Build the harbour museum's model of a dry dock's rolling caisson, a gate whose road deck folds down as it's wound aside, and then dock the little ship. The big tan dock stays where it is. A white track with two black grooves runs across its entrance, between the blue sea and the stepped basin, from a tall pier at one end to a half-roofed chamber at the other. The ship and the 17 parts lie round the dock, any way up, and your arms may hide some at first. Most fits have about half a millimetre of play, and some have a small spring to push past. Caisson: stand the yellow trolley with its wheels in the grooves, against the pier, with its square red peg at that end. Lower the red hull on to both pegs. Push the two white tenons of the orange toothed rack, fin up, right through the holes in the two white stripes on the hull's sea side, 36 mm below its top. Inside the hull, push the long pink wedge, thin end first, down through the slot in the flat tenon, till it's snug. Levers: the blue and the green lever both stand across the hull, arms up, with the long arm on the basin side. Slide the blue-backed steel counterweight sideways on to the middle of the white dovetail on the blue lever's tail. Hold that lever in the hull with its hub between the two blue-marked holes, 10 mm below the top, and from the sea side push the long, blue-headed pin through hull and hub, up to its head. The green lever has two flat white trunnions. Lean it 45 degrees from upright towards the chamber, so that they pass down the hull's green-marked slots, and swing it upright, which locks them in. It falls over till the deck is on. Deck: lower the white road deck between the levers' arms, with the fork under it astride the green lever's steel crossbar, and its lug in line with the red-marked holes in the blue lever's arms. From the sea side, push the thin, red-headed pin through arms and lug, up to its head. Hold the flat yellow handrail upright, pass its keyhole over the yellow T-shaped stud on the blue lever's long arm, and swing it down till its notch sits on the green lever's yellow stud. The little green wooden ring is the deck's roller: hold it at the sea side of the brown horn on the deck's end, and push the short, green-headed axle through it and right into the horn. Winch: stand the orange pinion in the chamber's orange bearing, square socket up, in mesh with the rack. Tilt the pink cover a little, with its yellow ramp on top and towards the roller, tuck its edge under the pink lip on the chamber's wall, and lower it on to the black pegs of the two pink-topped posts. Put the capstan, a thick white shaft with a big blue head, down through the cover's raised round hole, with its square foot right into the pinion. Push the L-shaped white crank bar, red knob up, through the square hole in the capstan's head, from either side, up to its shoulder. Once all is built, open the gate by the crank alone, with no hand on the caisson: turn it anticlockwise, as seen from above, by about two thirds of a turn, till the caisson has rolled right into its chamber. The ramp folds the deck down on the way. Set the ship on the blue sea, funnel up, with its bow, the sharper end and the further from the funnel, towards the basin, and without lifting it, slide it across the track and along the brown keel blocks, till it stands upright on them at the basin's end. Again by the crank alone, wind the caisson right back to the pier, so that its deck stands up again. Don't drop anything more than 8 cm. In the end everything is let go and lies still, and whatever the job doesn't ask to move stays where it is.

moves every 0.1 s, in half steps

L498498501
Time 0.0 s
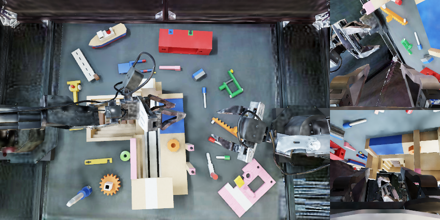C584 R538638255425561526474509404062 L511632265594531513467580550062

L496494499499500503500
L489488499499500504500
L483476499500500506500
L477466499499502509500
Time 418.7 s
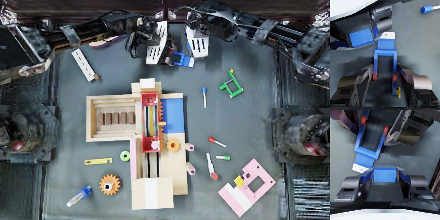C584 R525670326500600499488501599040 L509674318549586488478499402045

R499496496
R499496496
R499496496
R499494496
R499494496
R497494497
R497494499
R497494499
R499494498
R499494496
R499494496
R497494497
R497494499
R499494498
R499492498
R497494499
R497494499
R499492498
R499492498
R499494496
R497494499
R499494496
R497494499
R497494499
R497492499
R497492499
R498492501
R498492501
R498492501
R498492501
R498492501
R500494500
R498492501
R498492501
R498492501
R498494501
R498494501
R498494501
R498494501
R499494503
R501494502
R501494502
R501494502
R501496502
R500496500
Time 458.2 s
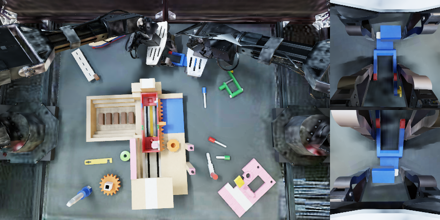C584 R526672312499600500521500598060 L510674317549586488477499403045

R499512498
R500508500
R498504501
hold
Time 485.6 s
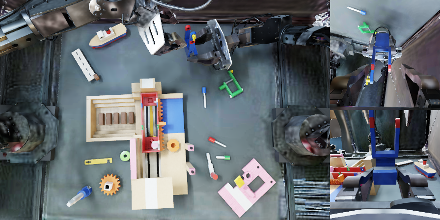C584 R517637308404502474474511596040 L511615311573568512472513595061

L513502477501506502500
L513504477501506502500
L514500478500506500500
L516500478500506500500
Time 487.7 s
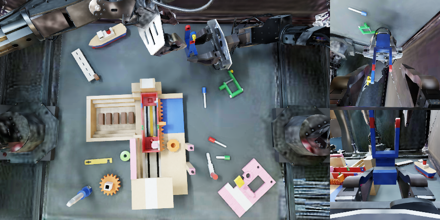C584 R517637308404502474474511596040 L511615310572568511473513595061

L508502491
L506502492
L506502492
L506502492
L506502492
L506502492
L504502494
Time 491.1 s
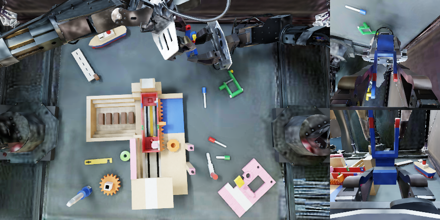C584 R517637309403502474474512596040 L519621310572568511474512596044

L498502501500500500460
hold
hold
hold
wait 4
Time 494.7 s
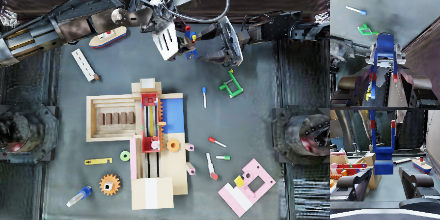C584 R525637311404502474474512596054 L519621310572568511474512596044

R522494501
R515494501
R510494499
R505494496
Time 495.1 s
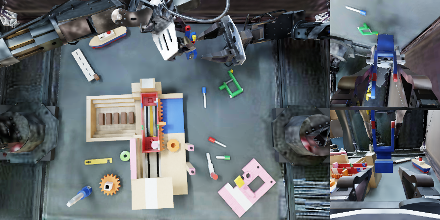C584 R527637312404502474474512596054 L519621310572568511474512596044

R506494498
R506494498
R505496496
R506494498
R506494498
R503494497
R506494498
R506496498
R506494498
R506494498
R506496498
R504496499
hold
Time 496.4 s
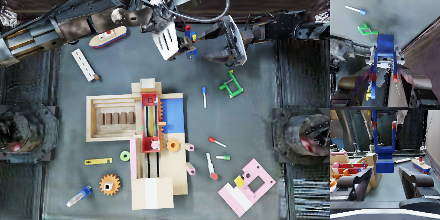C584 R528637311404502474474512596054 L519621310572568511474512596044

hold
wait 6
R501490502508500504482 L497496492501506502490
R503482503515500506482 L495492485504514505490
R505476503526500508490 L492488477506522506490
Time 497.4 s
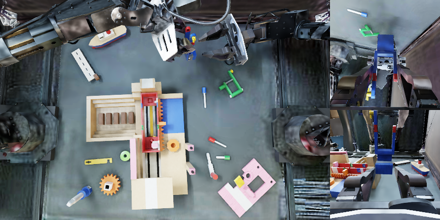C584 R528635311404501474474505596037 L518621309571570508479510597044

R506470500534500512500 L491482473508526506490
R507470496540498512500 L490476472508528506490
R508476491540496512500 L490474470508528506490
R506480487541494509500 L489476468508528506490
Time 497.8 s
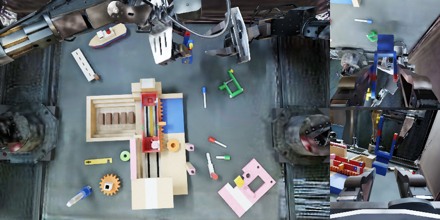C584 R530630311404501472473479594037 L517618304569573500495504600044

R507486483541494509500 L487476468508530504490
R507486483541494509500 L489474466507530502490
R507486483539494510500 L489474468507530502490
R506486485541494509500 L487472468507530502490
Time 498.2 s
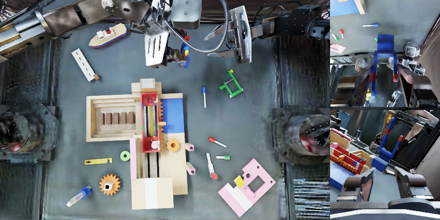C584 R531627308405502469471453584037 L514615299566575492513499599044

R508486485542494511500 L485476467507530502490
R507496483541492509500 L485474467507530502490
R509506482541490509500 L485476467507530502490
R511538484539486504500 L485476467506530500490
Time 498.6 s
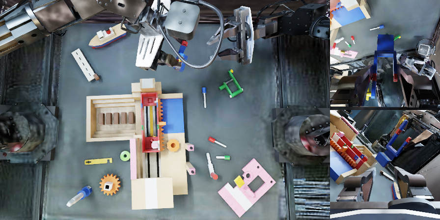C584 R532626305406504465471434569037 L512612295563576485529495596044

R513562483537482502500 L484476465506530500490
R509556490521488499500 L491482473502520499490
R509562490521486499500 L491482473502520499490
R514572485527482499500 L488480470504524499490
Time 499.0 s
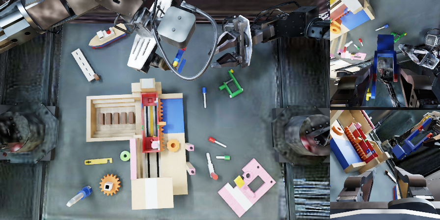C584 R534634301410510458467421552037 L510609291560577480542491591044

R509558490521486499500 L490484476502518499490
R506542494523486501500 L489484472502520499490
R504538494530484502500 L487480468504526499490
R502534493537482504500 L484478465504530499490
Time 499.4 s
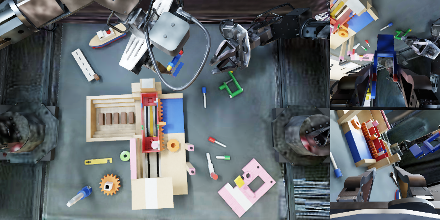C584 R537642298415518451463413532037 L507606287557578474555488583044

R500530494539480504500 L483474463505532496490
R498528494539480504500 L481476462503532497490
R497526492540478506500 L481476462503532497490
R498522494540476508500 L479476463503532497490
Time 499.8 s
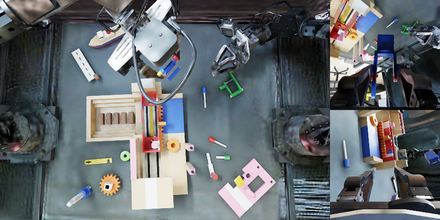C584 R538646296420527446464407506037 L504602283553578467569484571044

R499520496540476508500 L479476463503532497490
R499520498540478508500 L479476463503532497490
R499520498540478508500 L479476463501532496490
R498516501540476508500 L477476463501532496490
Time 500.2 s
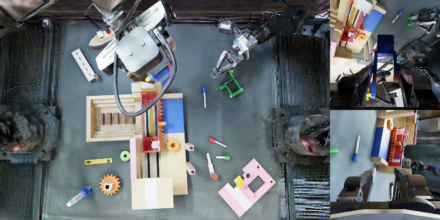C584 R540649295426535443469407483037 L500599279548579462579480558044

R499514503540474508500 L478478465501532496490
R499514504539476508500 L478480467501530496490
R499512504532478508500 L480482471501526496490
R497508505528482508500 L483486474501522497490
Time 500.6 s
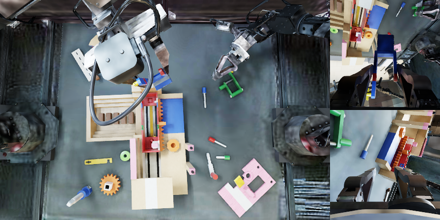C584 R541653295433545441478412458037 L496595274543579456587476542044

R494504506518488504500 L489492480499514498490
R494502506516490503500 L492494482497512499490
R494502506516490505500 L491492480497514499490
R493504504519488506500 L489492480497516499490
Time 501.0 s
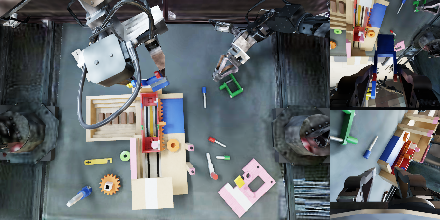C584 R542654295435548441482415450037 L494593273541579454590474536044

R494504508519488506500 L489492480497516499490
R494504506516488505500 L490494482499514498490
R492500507512492504500 L493498485497510499490
R492498507509496501500 L498500488498506501490
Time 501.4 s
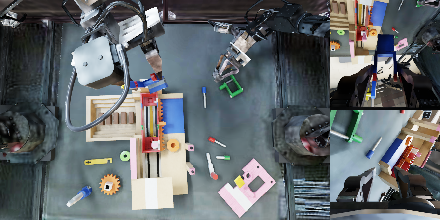C584 R542654295437551441487418444037 L493592272540579452591473531044

R491498505507498502500 L501502489
R492498507 L501502489
R491498505 L499504490
R491498503 L499506490
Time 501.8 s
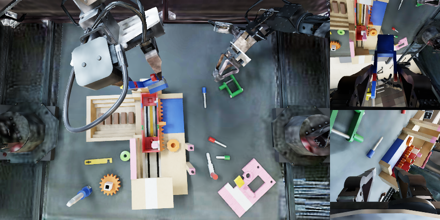C584 R542654295437552441487419443037 L493592271540579452591472530044

R491498503 L499508492
R491498503 L499508492
R491498503 L499506492
R491498503 L499506492
R491498503 L499506492
R491498503 L499508492
R491498505 L499508492
R496498506 L499506492
R497498503 L501508489
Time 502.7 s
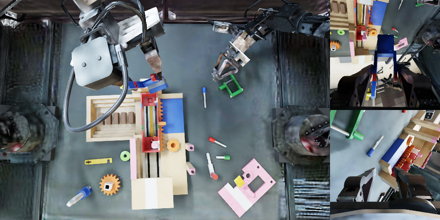C584 R541654295438552442488420442037 L493592271540579452591472530044

L499506492
L499506492
L499506492
L499508492
L499508492
L499508492
L499506492
R503506503511490503500 L490498484497512499490
R505512503523480505500 L482490477499524496490
R509514503530474507500 L474490473497530499490
R510514505530474507500 L473496471496532499490
